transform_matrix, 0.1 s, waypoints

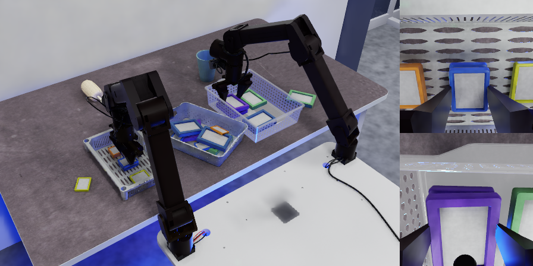R 408 -173 37, -4 8 -100, 0 -100 -8, 66. L 352 271 29, -2 0 -100, -100 -1 2, 38. Camera -592 658 955, 63 -44 -64, -57 -82 0
right matrix: 0.999 0.004 -0.041 0.408 0.008 -0.996 0.084 -0.173 -0.040 -0.084 -0.996 0.037; gripper: 0.066
left matrix: 0.010 -1.000 -0.016 0.352 -1.000 -0.010 0.004 0.271 -0.004 0.016 -1.000 0.029; gripper: 0.038

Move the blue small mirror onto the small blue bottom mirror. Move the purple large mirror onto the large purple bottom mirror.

right matrix: 0.999 0.010 -0.035 0.410 0.013 -0.996 0.083 -0.171 -0.034 -0.084 -0.996 0.033; gripper: 0.076
left matrix: 0.001 -1.000 -0.009 0.354 -1.000 -0.001 0.003 0.269 -0.003 0.009 -1.000 0.025; gripper: 0.052
